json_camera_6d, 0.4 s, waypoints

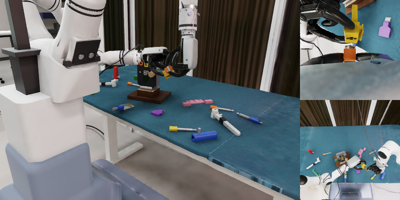R 64 -107 809, -58 36 73, 48 88 -5, 17, tips -9 100 116, -25 114 147, -24 69 86, -40 74 73, -55 78 62. L 65 -105 853, 40 75 -53, 87 -49 -3, 39, tips -12 92 124, 3 128 151, 10 72 83, 28 75 80, 45 79 71. Camera 377, 0 -94 -35
{"right": {"position": [0.064, -0.107, 0.809], "rotation": [0.662, -0.323, 0.677, 0.478, 0.877, -0.049], "gripper": 0.017, "thumb": [-0.009, 0.100, 0.116], "index": [-0.025, 0.114, 0.147], "middle": [-0.024, 0.069, 0.086], "ring": [-0.040, 0.074, 0.073], "little": [-0.055, 0.078, 0.062]}, "left": {"position": [0.065, -0.105, 0.853], "rotation": [0.282, 0.447, 0.849, 0.872, -0.488, -0.033], "gripper": 0.039, "thumb": [-0.012, 0.092, 0.124], "index": [0.003, 0.128, 0.151], "middle": [0.010, 0.072, 0.083], "ring": [0.028, 0.075, 0.080], "little": [0.045, 0.079, 0.071]}}

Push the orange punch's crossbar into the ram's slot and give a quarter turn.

{"right": {"position": [0.063, -0.106, 0.816], "rotation": [0.657, -0.324, 0.681, 0.482, 0.875, -0.049], "gripper": 0.000, "thumb": [-0.009, 0.100, 0.116], "index": [-0.025, 0.114, 0.147], "middle": [-0.024, 0.069, 0.086], "ring": [-0.040, 0.074, 0.073], "little": [-0.055, 0.078, 0.062]}, "left": {"position": [0.065, -0.105, 0.854], "rotation": [0.282, 0.447, 0.849, 0.872, -0.488, -0.033], "gripper": 0.000, "thumb": [-0.012, 0.092, 0.125], "index": [0.003, 0.126, 0.151], "middle": [0.010, 0.072, 0.083], "ring": [0.028, 0.075, 0.080], "little": [0.045, 0.079, 0.071]}}
